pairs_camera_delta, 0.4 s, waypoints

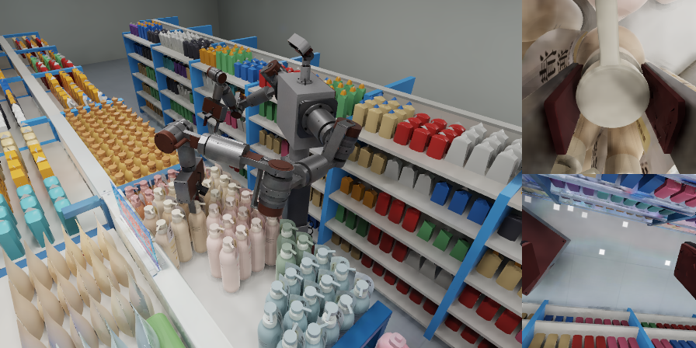R -299 -278 1880, -28 84 46, -76 -49 43, 84. L -232 113 1113, 1 83 56, -17 55 -82, 33. Base. Camera 932, 0 -83 -56

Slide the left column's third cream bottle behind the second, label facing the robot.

R: position x=+0 y=+0 z=+0 rotation rx=+0.0 ry=+0.0 rz=+0.0 | L: position x=+0 y=-8 z=-5 rotation rx=-0.1 ry=-0.1 rz=-0.2 grip=-10 | base forward=+0 left=+0 turn_left=+0.0
